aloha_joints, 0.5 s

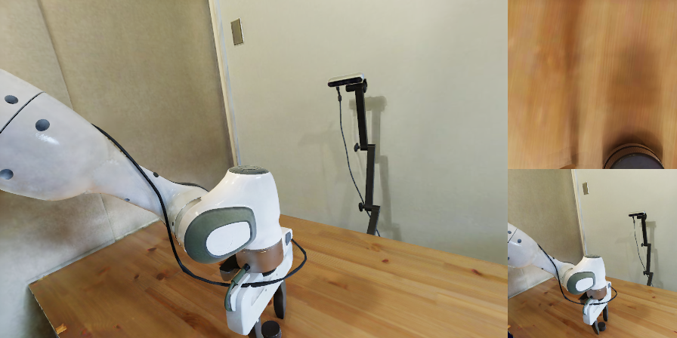R joints -33 5 9 -128 -2 135 -73, 494 -217 18, 1 0 -100, 100 9 1, 79. Camera 168 -477 472, 76 59 -27, 58 -81 -12
[-0.570, 0.094, 0.155, -2.232, -0.028, 2.354, -1.266, 0.99]

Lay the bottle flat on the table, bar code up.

[-0.507, -0.114, 0.189, -2.308, -0.049, 2.225, -1.144, 1.00]
